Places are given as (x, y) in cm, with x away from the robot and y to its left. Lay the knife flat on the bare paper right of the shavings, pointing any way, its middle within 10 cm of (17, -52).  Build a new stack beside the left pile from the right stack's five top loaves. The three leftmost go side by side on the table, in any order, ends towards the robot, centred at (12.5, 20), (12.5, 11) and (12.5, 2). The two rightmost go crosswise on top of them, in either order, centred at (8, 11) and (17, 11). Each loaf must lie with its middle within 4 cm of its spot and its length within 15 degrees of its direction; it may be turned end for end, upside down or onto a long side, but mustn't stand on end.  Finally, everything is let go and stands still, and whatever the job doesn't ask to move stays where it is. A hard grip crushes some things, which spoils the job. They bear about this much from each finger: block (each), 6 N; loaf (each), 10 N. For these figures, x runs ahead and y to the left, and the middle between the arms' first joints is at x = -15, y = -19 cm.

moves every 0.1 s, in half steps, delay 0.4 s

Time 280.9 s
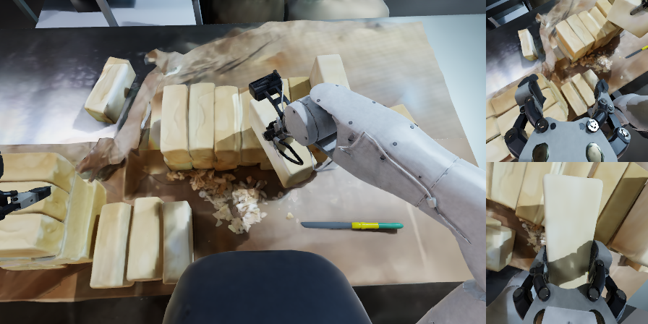C567 R520655336479589540585496553079e584579255 L405615294537561570588500453098e385598175

R416514414500466500500e492506513
R409520421498466500500
R403526428500466500500
R403528430500468500500
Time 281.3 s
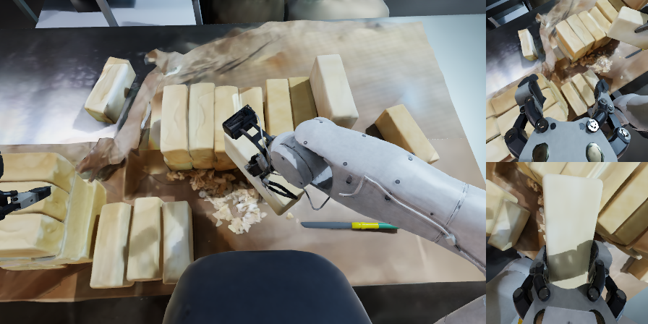C567 R507655316471589535570495572079e585577251 L405615294537561570588500453098e385598175

R405528430498468498500
R403528430498468498500e443518536
R403526432500468500500e442524538
R401528429498468502500
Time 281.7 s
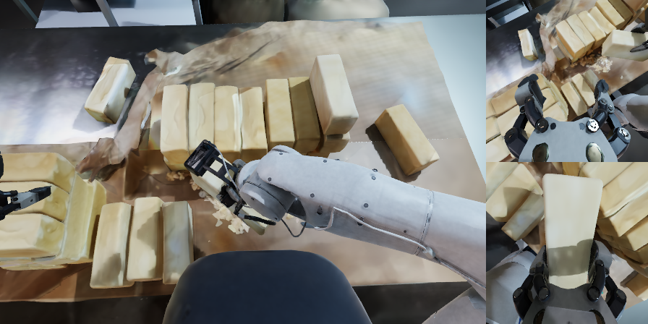C567 R488659301463589527552495585079e579578255 L405615294537561570588500453098e385598175

R401526429498466502500
R403524432500468500500
R402526434500470500500
R402528436500468500500e419538520
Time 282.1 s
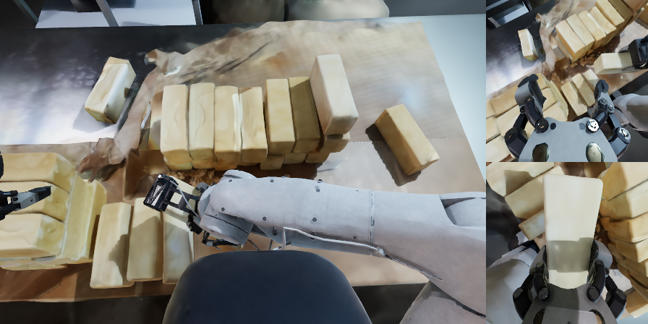C567 R468664288459589518531495595079e566580260 L405615294537561570588500453098e385598175

R410532447500472500500e423546523
R415534452496478501500
R427534465498484500500
R434532472500486500500
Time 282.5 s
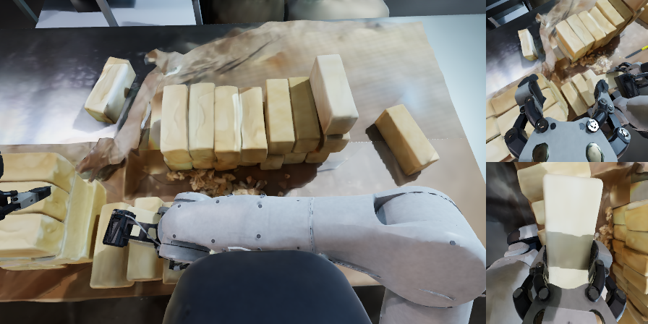C567 R448668275456589509508494599079e550584262 L405615294537561570588500453098e385598175

R445528478498488500500e451548512
R453526481498490500500e461552515
R458526482498492502500
R467528482498494502500
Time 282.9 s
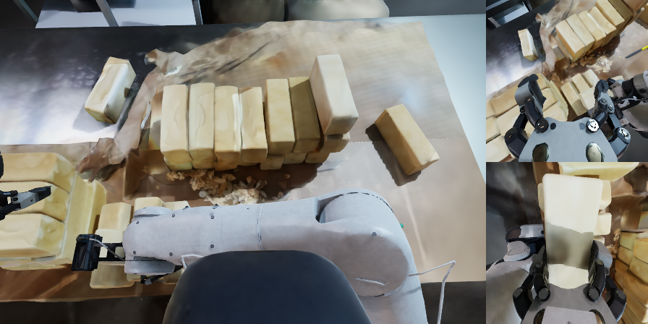C567 R433674268455589503495495600079e536592264 L405615294537561570588500453098e385598175

R477530490
R485530493e486538512
R491528494e493540517
R494526491
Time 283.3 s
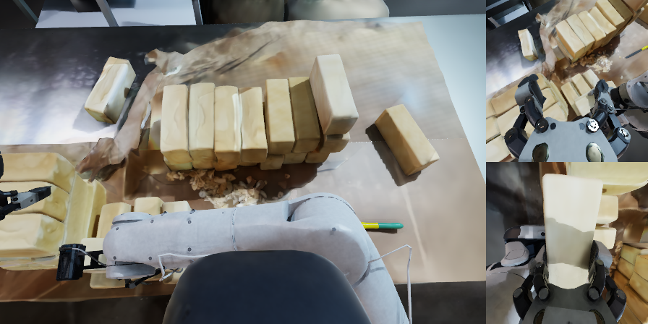C567 R425679265455589500490495599079e529600266 L405615294537561570588500453098e385598175

R495516493
R497508495
R498502498
hold
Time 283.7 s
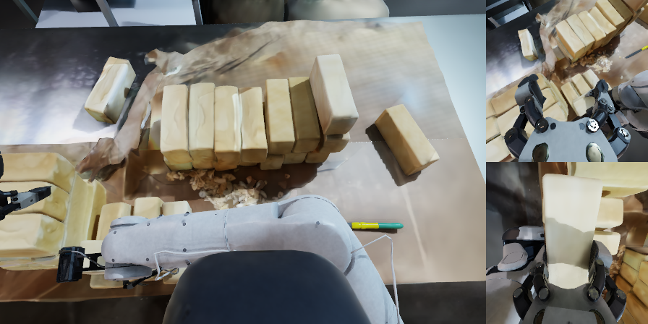C567 R423684265455589500490495599079e527605267 L405615294537561570588500453098e385598175

R499502496
R499502496
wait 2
R500500498500498500514
R500500498500498500513
R500498500500500498508
Re502516511
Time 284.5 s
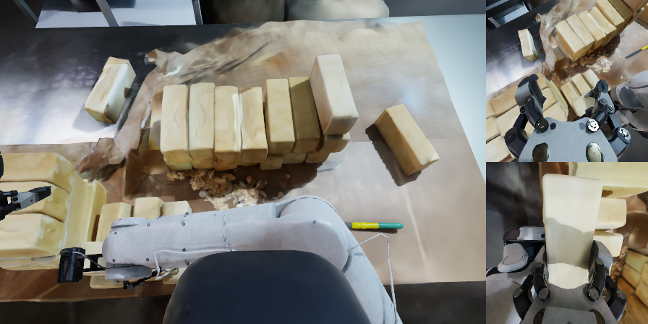C567 R422685264455589500490495599079e526606267 L405615294537561570588500453098e385598175

R510480500e516510515
R518460499
R536432517500504500500
R550416525500508500500
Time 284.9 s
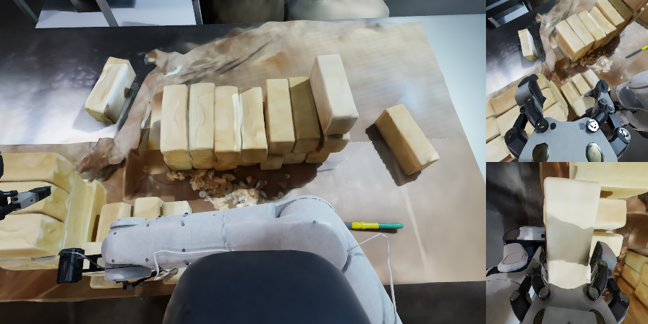C567 R422685264455589500489494599091e527606268 L405615294537561570588500453098e385598175

R574414552502520500500
R593422570502528498500e595472523
R605440584502530498500e603486525
R607456584500530500500
